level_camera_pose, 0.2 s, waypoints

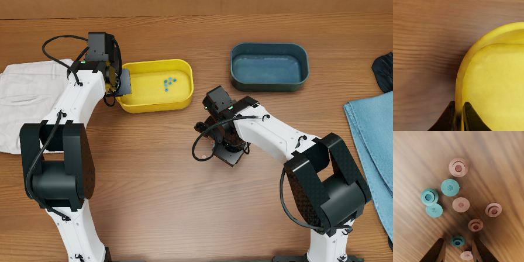R 91 891 272, 2 100 -2, 58 0 82, 21. L -225 854 453, -4 93 38, 99 0 10, 4. Camera 905, 0 94 35, 100 0 0
R523723318502600498558500582021 L444713363496593538599500510004

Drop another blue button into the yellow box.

R523723318502600498558500582015 L444714363496593538599500510001
